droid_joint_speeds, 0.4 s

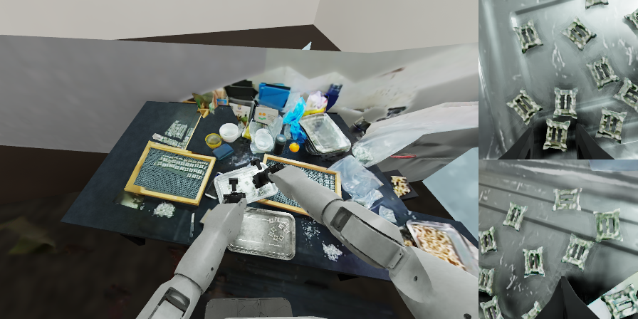R joints -39 -12 61 35 -41 -31 21, 675 -28 39, 26 44 -86, 57 -79 -23, 0. L joints 9 7 -29 -68 44 38 -36, 575 75 38, 46 3 -89, 8 -100 1, 33. Torso joints -100. Base. Camera 160 62 943, 59 -1 -81, -1 -100 1

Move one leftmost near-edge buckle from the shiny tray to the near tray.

[0.00, 0.00, 0.00, 0.00, 0.00, 0.00, 0.00, 1.00, 0.02, 0.03, -0.07, 0.02, 0.07, -0.03, -0.01, 0.62, 0.000, 0.000, 0.000, 0.000]
